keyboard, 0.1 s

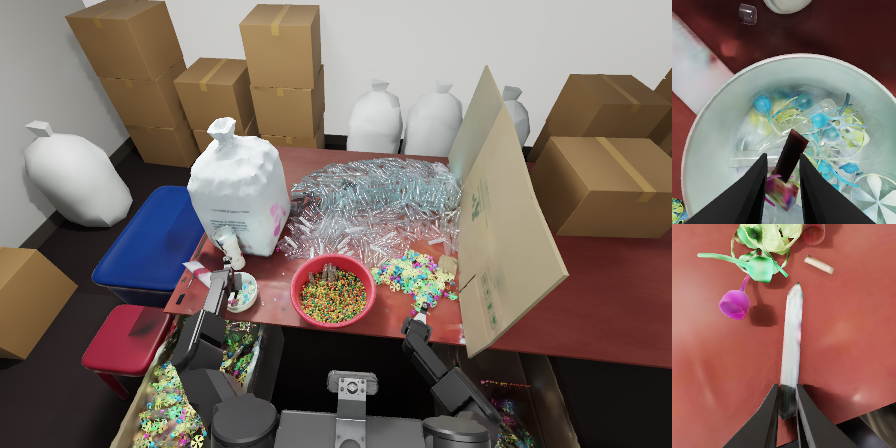R 309 1193 531, 21 89 40, 89 -1 -45, 12. L -427 1138 689, -7 94 34, 99 1 17, 23. Camera 1206, 0 74 68, 100 0 0

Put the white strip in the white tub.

R> a1 r20 s5 q1 j1 x12 L> d5 r22 s5
